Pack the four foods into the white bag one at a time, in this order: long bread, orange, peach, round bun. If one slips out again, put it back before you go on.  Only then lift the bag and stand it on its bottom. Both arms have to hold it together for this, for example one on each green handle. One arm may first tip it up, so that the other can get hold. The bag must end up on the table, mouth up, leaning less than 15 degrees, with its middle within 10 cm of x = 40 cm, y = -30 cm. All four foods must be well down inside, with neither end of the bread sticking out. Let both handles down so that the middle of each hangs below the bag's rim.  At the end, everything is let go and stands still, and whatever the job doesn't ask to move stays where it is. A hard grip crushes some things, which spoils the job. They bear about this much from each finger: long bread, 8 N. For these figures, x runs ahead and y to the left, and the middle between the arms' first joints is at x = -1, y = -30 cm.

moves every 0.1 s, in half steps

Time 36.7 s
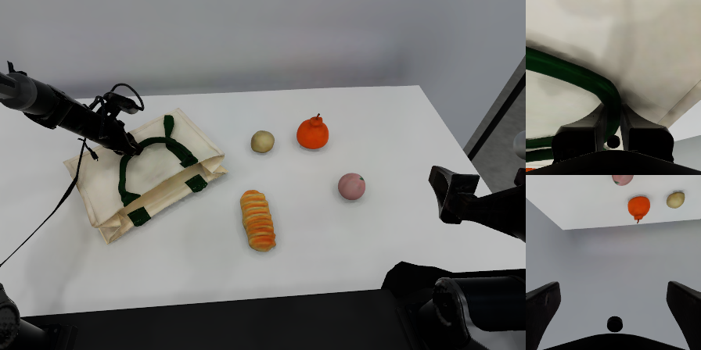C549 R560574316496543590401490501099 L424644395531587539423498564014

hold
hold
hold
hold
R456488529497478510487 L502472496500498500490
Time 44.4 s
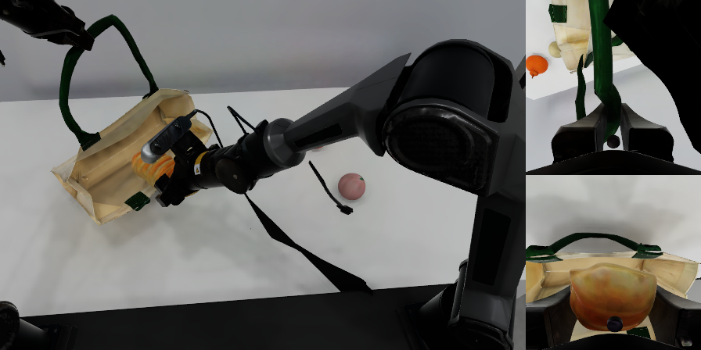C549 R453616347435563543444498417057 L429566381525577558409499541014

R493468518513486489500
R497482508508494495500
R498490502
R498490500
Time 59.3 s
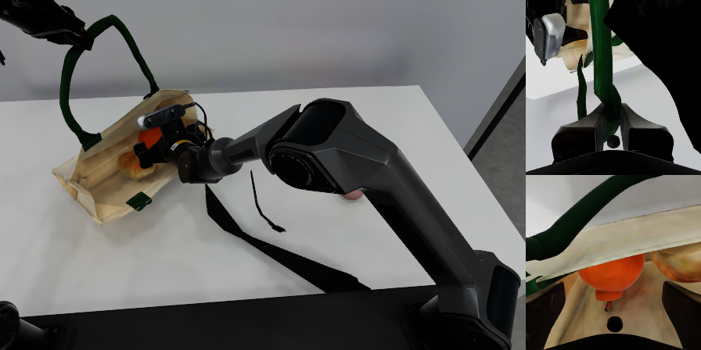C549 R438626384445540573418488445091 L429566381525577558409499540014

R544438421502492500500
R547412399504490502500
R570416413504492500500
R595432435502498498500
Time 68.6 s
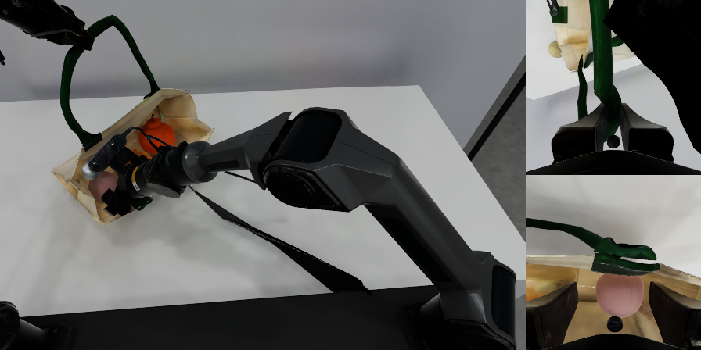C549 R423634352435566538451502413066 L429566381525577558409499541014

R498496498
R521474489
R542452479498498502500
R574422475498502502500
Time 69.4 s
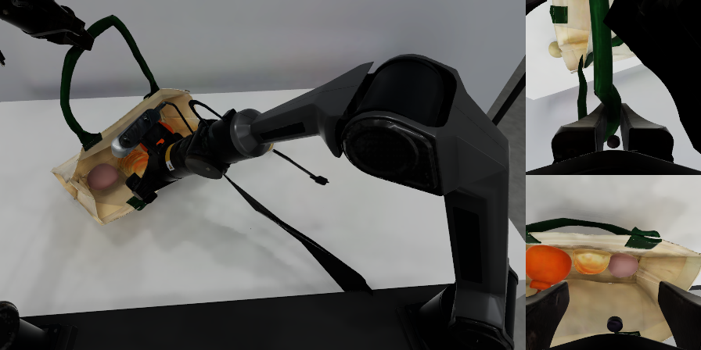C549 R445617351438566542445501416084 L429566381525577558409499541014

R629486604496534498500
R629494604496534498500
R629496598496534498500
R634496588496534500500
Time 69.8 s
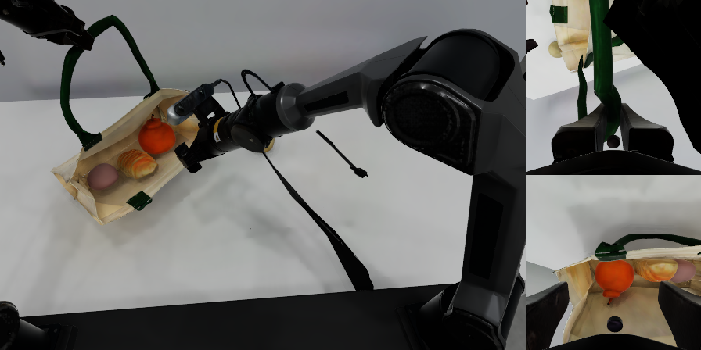C549 R466616368448569551430501428084 L429566381525577558409499541014

R638496582496536500500
R643498572496536500500
R646498567496536500500
R644508566496536500500
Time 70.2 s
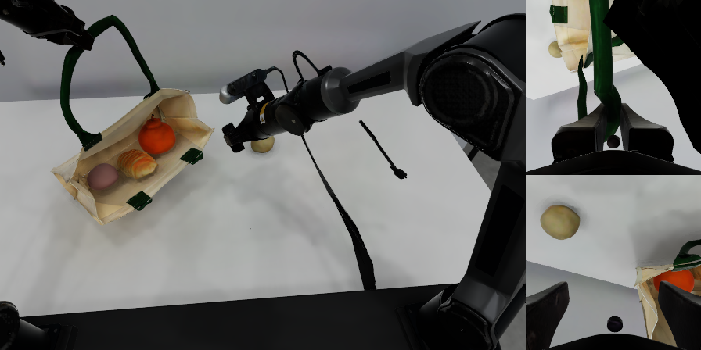C549 R489616380460571558418500443084 L429566381525577558409499541014

R639516568496536500500
R584548582498528502500
R533576595500518502500
R490594589500508502500
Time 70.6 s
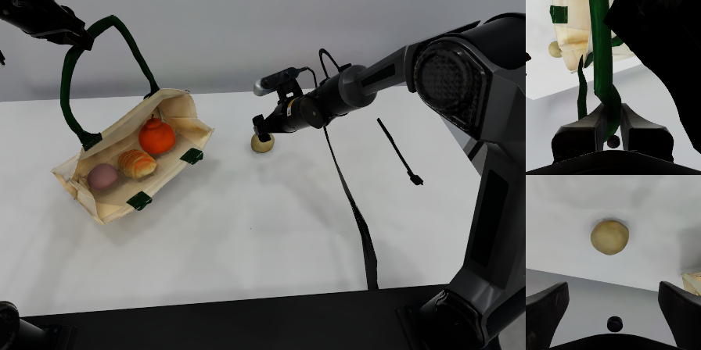C549 R502622391468572562411499455084 L429566381525577558409499541014

R474594578
R476572558
R483556547
R490530529
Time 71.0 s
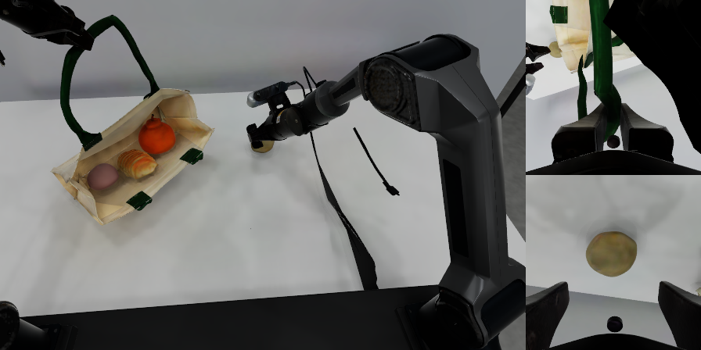C549 R498637401469572562410498456084 L429566381525577558409499541014

R497514518
R499504510
R499500508
R501500508
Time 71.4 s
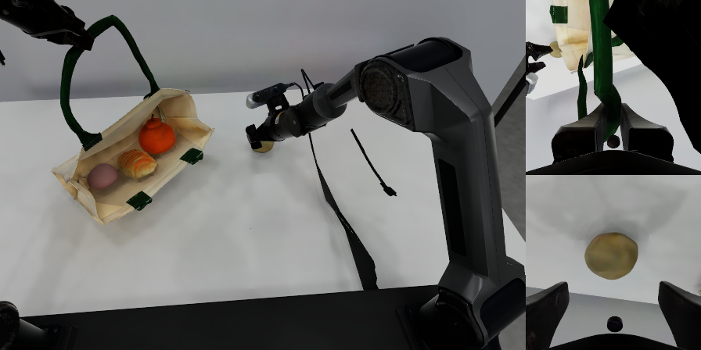C549 R497638402468572562410498456084 L429566381525577558409499541014

R501500508
R502500506
R502502504
hold
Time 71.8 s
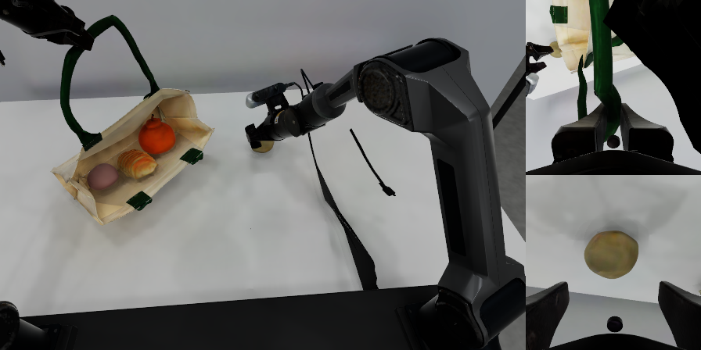C549 R497638403468571562410498456084 L429566381525577558409499541014

hold
hold
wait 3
R495520508
R493542516
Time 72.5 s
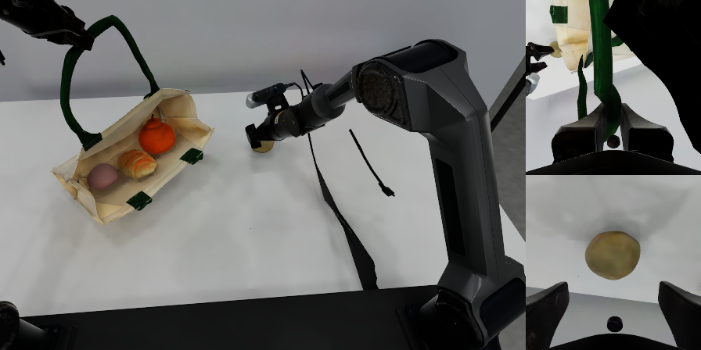C549 R497640404468571563410498457084 L429566381525577558409499541014

R488562523
R488570525
R488560523
R491548519
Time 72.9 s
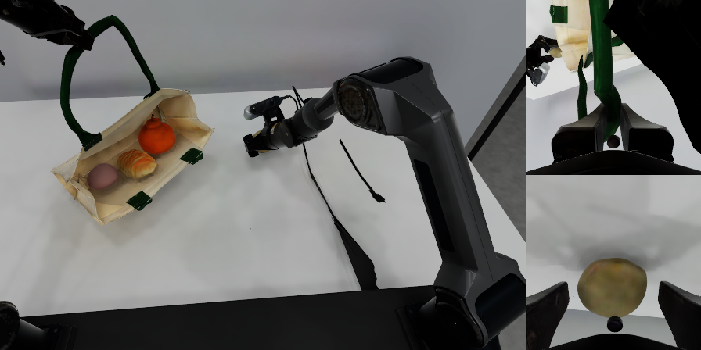C549 R495651407469572562410498457084 L429566381525577558409499541014

R493526512
R496510506
R498500502500500502460
R498498502500500502460
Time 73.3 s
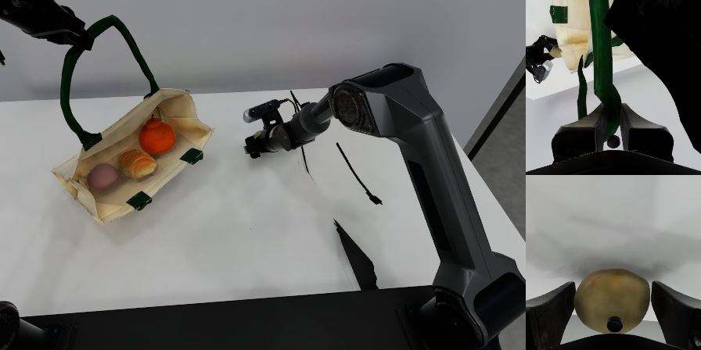C549 R495653408469572562410498457070 L429566381525577558409499541014

R500498500500500502460
R500500500500498500460
R500500500500498500460
R500500498500500500460
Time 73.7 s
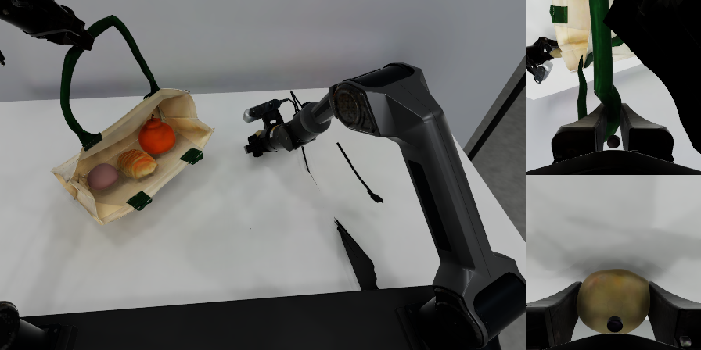C549 R495653409468572562410498456056 L429566381525577558409499541014

R498500498
hold
hold
hold
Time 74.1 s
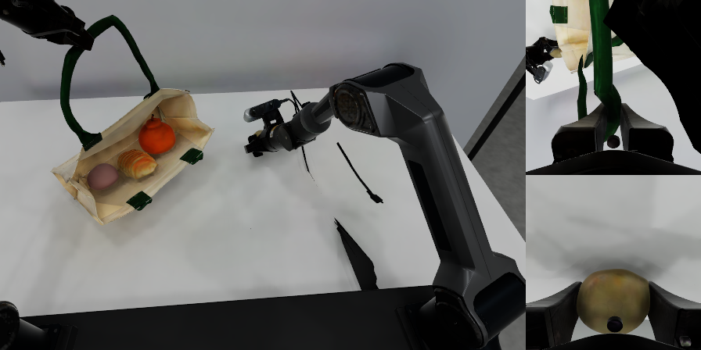C549 R495653409468571562410498457056 L429566381525577558409499541014

R519478485
R538456471
R562428446502502498490
R575406431
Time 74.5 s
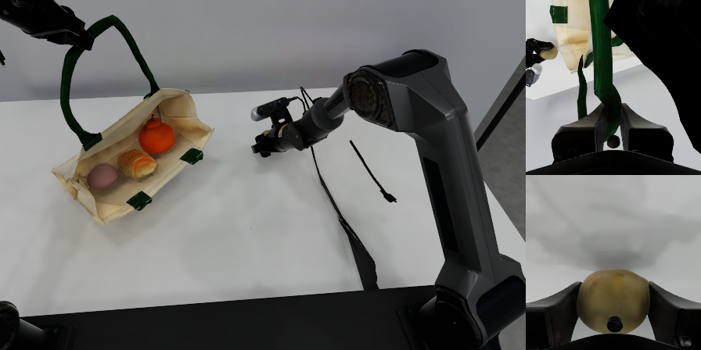C549 R501647402469572562410498457056 L429566381525577558409499541014

R526404420506492498490
R472412416506482498490
R411432423508472499490
R375448425506466498490
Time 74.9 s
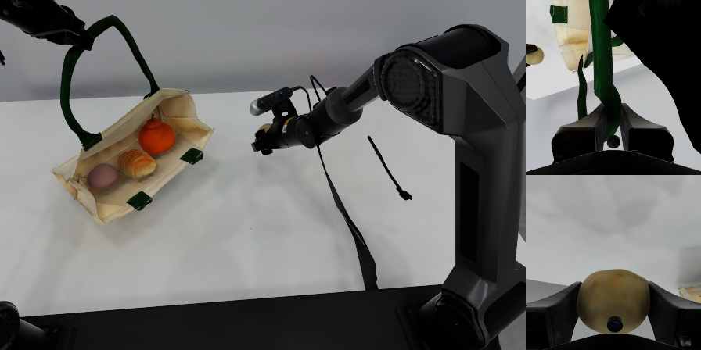C549 R499633392465570563413500451056 L429566381525577558409499541014

R363462424504466498490
R365464424502468500490
R369460420504468500490
R372458415504468502490
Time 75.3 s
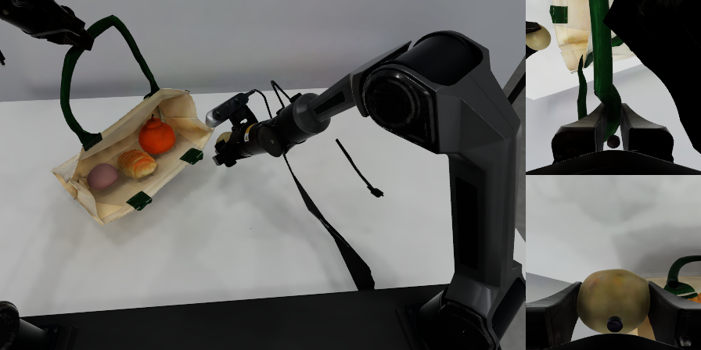C549 R474628377452568555425501433056 L429566381525577558409499541014

R379460405504468502490
R383460399502470502490
R389460394502470502490
R392458388502470502490
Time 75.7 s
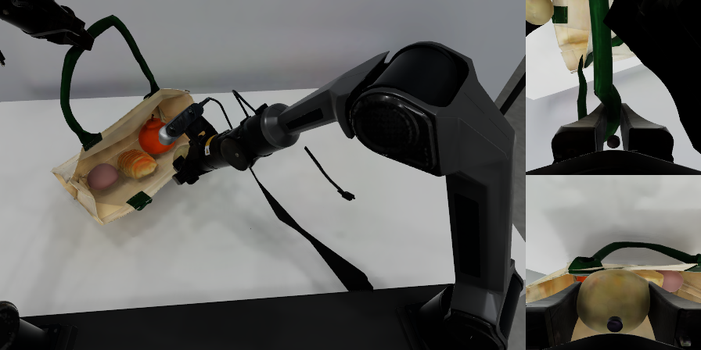C549 R458624363443567548437502422056 L429566381525577558409499541014

R391472398502472502490
R386484408502474502490
R396514446500482500490
R407546481498490498490
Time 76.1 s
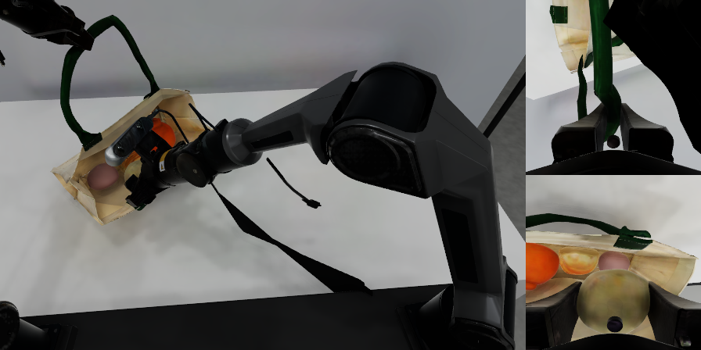C549 R437621347433564539451501413056 L429566381525577558409499541014

R421564510
R428570525
R442556522
R453544517
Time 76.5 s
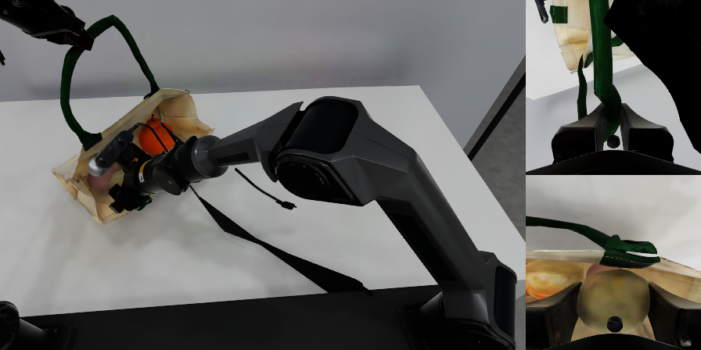C549 R426631352434565537451500413056 L429566381525577558409499541014

R473524506
R486510499
R496506496
R498504496
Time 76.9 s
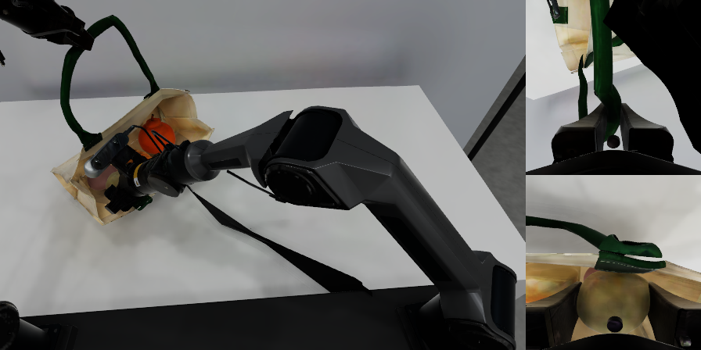C549 R423633353434565538451501413056 L429566381525577558409499541014

R500504496
R500504496
R500504496
R500502496
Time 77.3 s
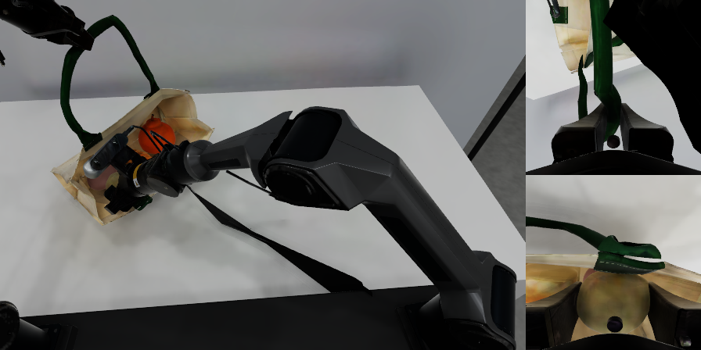C549 R423633352434565538451501413056 L429566381525577558409499541014

hold
hold
hold
hold
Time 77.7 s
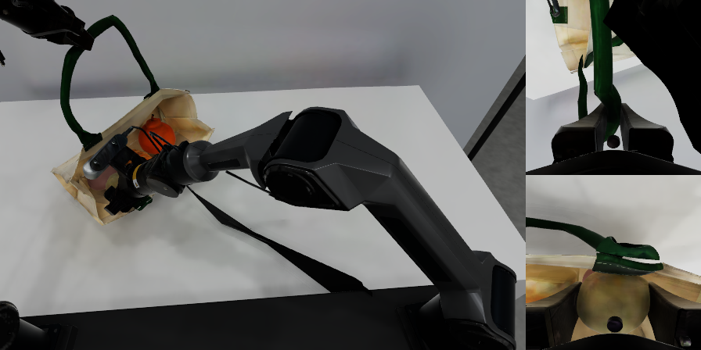C549 R423634352435566538451501413056 L429566381525577558409499541014

R500500500500500500516
R500500500500500500516
R500500500500500500513
hold
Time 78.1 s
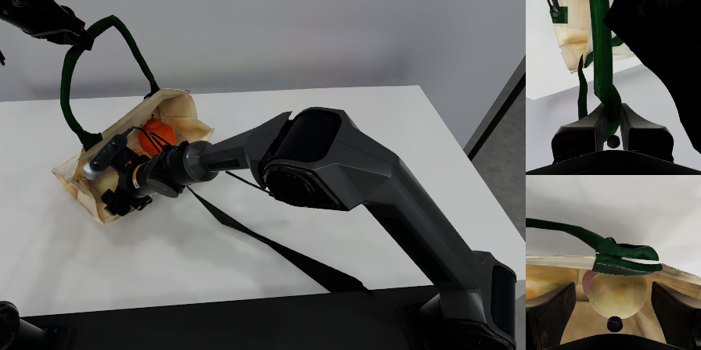C549 R423634352435566538451501413071 L429566381525577558409499541014

hold
hold
R521480491
R541462483
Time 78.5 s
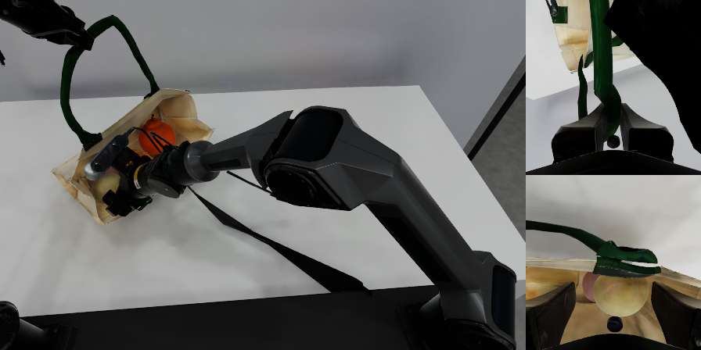C549 R425634351436567537451502413071 L429566381525577558409499541014

R570434475496504506500
R586406474495508512500
R583420494486524525466 L483494519
R573446517477536536466 L465488538502500498490
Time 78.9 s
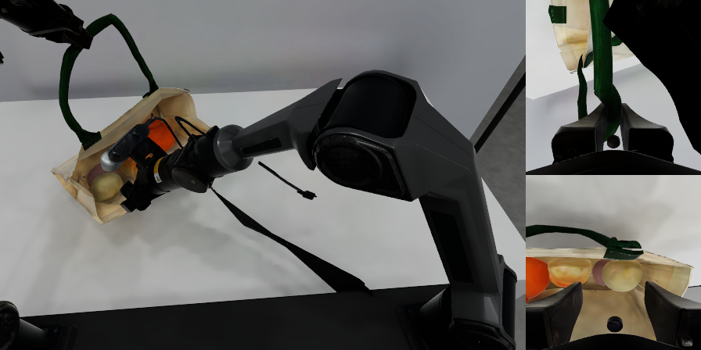C549 R437622346434565538446494416049 L427565383524577559408498540014

R560478534469546544479 L444486558
R551496542467548546500 L435488567504500496490
R545500543466548548500 L429492569506502496490
R541500545466546550500 L429496571506504494490
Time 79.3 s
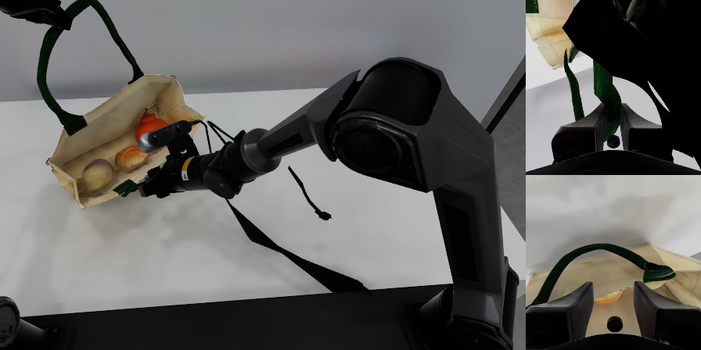C549 R444621352431557544432467435037 L415563394524575562408498538014

R541500543466544550500 L427502573508504495490
R541502543464542550500 L429508573508504495490
R539508539464540550500 L429516571511504493490
R535510539464538550500 L427522569513504493490
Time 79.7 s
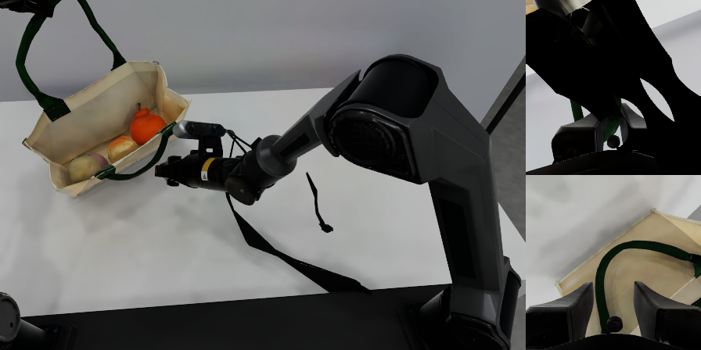C549 R449620358428547550432438461037 L402563407527569567408499538014

R525512538464536550500 L429524563513504493490
R519512539464534552500 L430526557512504495490
R507514543462532553500 L445524542508504497490
R497516544462530553500 L456524531506506496490
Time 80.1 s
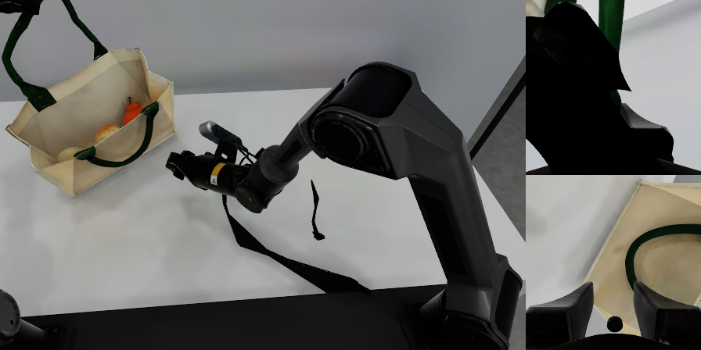C549 R450622364425539554447416487037 L390566416528563572407499537014

R485520545462528553500 L477520514502506498490
R474518548462526555500 L494516506
R475518546466522554500 L504512498
R479516543468520550500 L506510498
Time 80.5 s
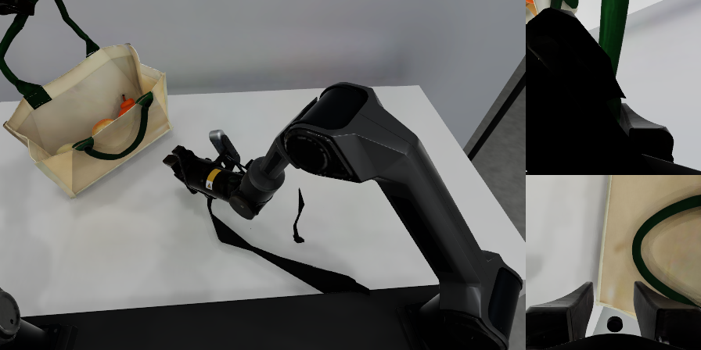C549 R446626371423530556472405512037 L387567418529562573407499538014

R492508531480514533500 L506512498
R500498522491510517500 L506512498
R507492517499506508500 L506512498
R507490515502506504500 L504510498
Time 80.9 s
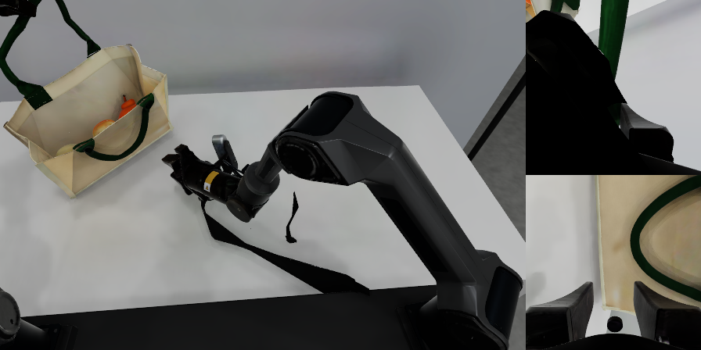C549 R445627372422527557481404519037 L388567417530562572408499539014

R509492515502506504500 L502506498
R509492515502506504500 L502504500
R507494513 L500504500
R505496508
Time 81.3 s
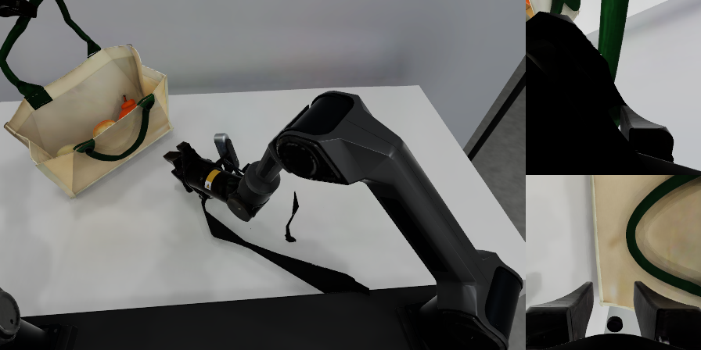C549 R446626374423525559483403519037 L388568417530563572408499540014

R502498504
hold
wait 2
R476498504502504500500
R453496509506508500500
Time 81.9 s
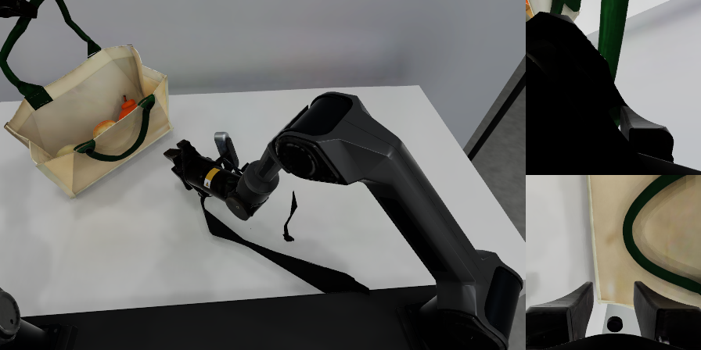C549 R445625376424523561485403518037 L388568417531563572408499540014

R427496505504512500500
R410500492502512500500
R407506485498508500500
R411510488496506500500
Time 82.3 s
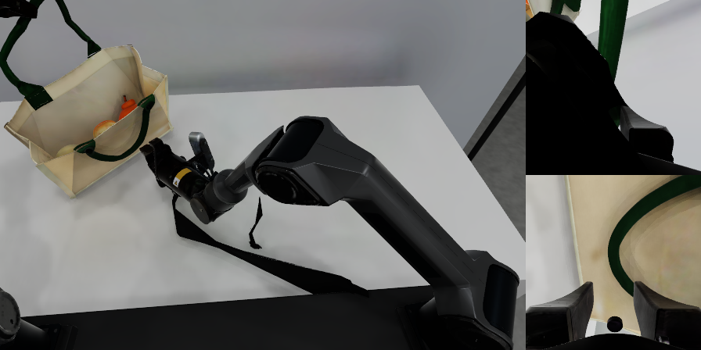C549 R431624377428519567489402517037 L388568417531563572408499540014

R428516501494504498500
R443518514
R452520523
R454520527
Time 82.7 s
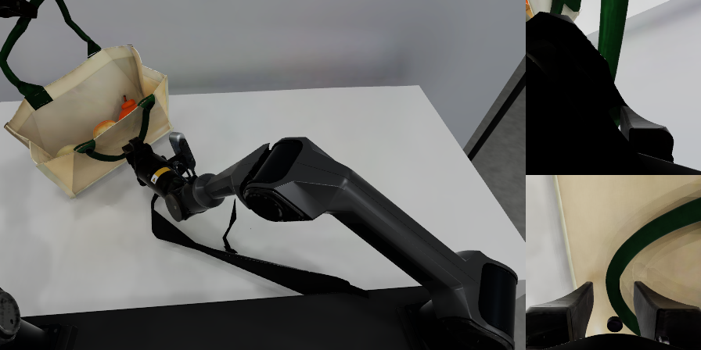C549 R422625380430520568490402518037 L388568417531563572408499540014

R460518527
R466516526
R481512517
R491510507
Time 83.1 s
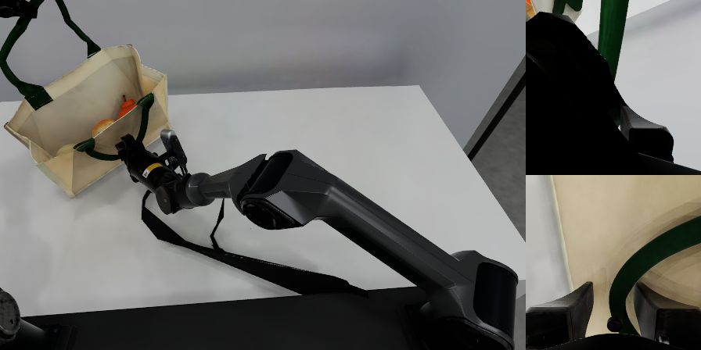C549 R417628384430521568489402519037 L388568417531563572408499540014

R498506500500498498464
R498502498500498498464
R498502498500498498478
R498504498500498498488
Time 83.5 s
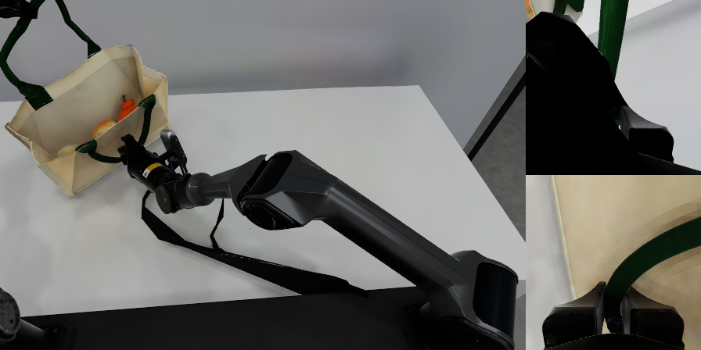C549 R416628384430521568489402519013 L388568417531563571408500540014

R498502498500498498488
R498502498500498498488
hold
hold
hold
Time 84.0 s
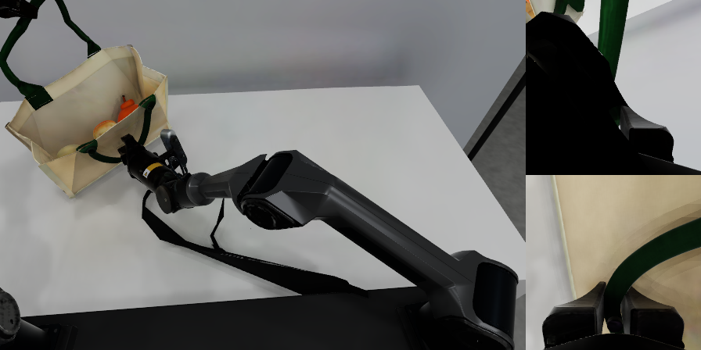C549 R416628384430521568489402519013 L388568417531563571408500540014

hold
hold
R517484483490498493490 L504494500
R535466466481496489490 L508490501
R564444442471496484490 L514486501
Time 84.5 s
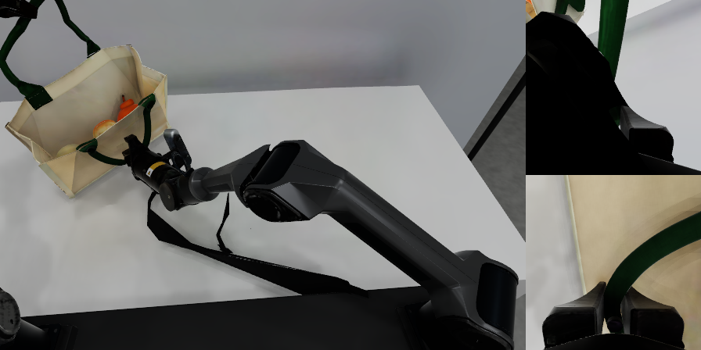C549 R421628382431531565482405526013 L388568417530563571408499540014

R581422428469496484490 L518482501
R588406418467492486490 L528478502502500498490
R588400418465490487490 L536476503
R585390428463490487490 L542472501
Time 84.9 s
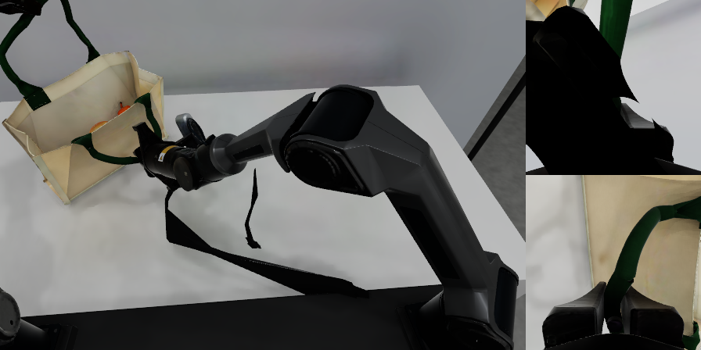C549 R434615369432549554468414539013 L391567418531563571408500540014

R584384442461492487490 L542470501504498500490
R591382462463498487490 L546470503
R598384477465502485490 L546470505504494500490
R618406501471510482490 L551472510504494500490
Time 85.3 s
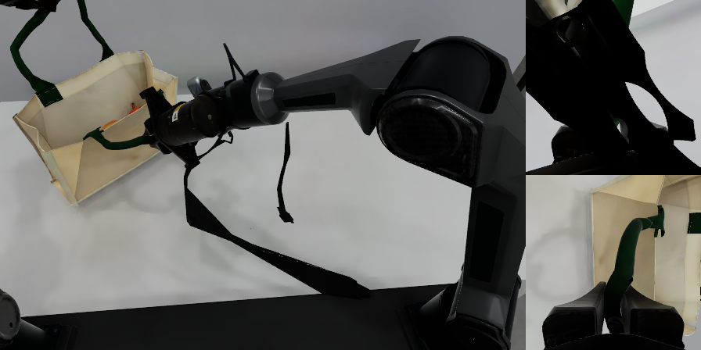C549 R447596362436565541455425549013 L400565418532564570408503539014

R631424515475514480490 L555470512506492500490
R636442526479516482490 L565470515508490503490
R638456530481514485490 L571472517510490503490
R638470528485508489490 L585476518512490503490
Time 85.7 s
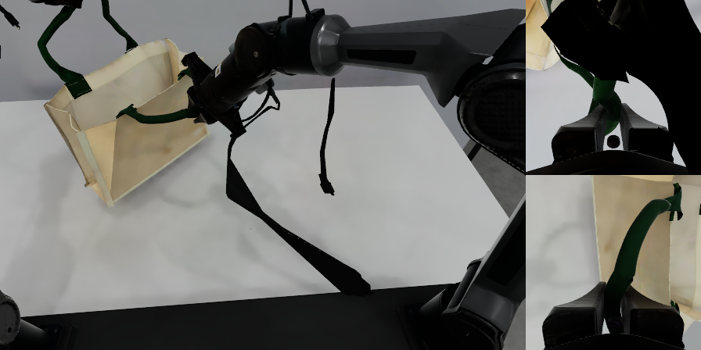C549 R469588367447576538448435556013 L413565420530564571407504536014

R639482522484504493490 L595478517512490503490
R634486512486498499490 L607480514514490501490
R630484503486496503490 L616478510516492501490
R602492497490498505490 L598486507516494499490
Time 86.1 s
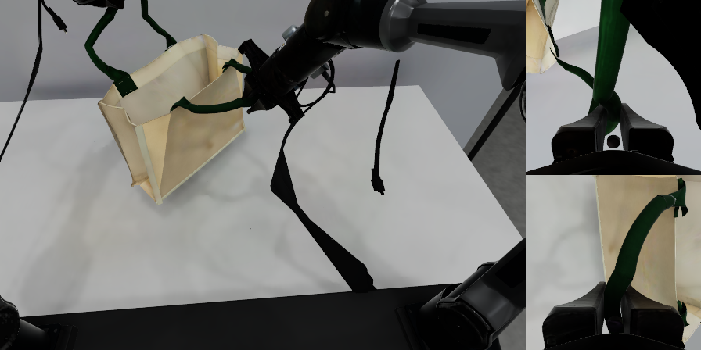C549 R489587370450580533444441558013 L430566422528563572406504533014

R577500493491500507490 L578494504514496497490
R544518495491508507490 L544510505508496495490
R528530498492512505490 L520522507505496492490
R516536499492516505490 L507530509501496490490
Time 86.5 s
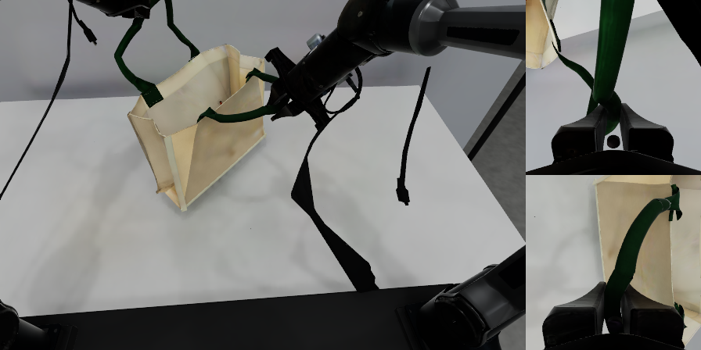C549 R500591369450582529443444560013 L442571422530562573406508532014

R514534505494520506490 L505538508499498488490
R512538507496522504490 L501552510495498488490
R512542507494522504490 L497566512493498485490
R508548507492522503490 L489578515489498481490
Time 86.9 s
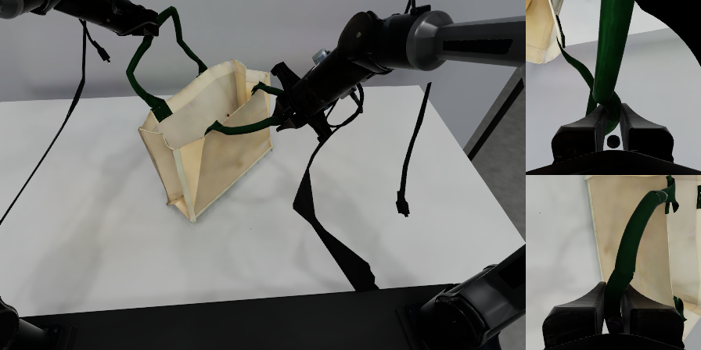C549 R502596369453583531446445564013 L444580421535563569407516532014

R504550504492518501490 L485588515487498479490
R500550504494516502490 L495598508484498475490
R494548504494512502490 L506606500482500473490
R489548507496510500490 L519604491482500473490
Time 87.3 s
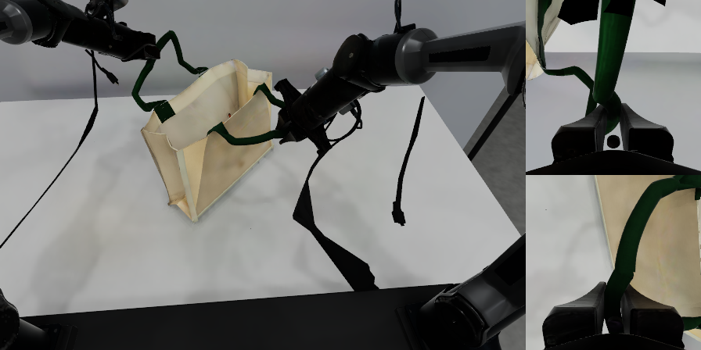C549 R504606370457585530449449569013 L442596423543564564410533528014

R485546509496508500490 L525598486482500475490
R485538509496506502490 L523578486485500479490
R487530507 L519562487487500483490
R490518505 L511538491493500491490
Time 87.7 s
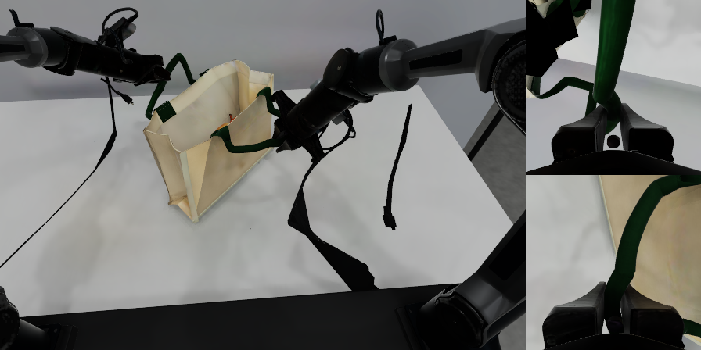C549 R503612370458586528450452572013 L445608421550563560414545523014

R492508503 L507520492
R494504502 L504510494
R494502502 L504508494
R494502502 L504508494
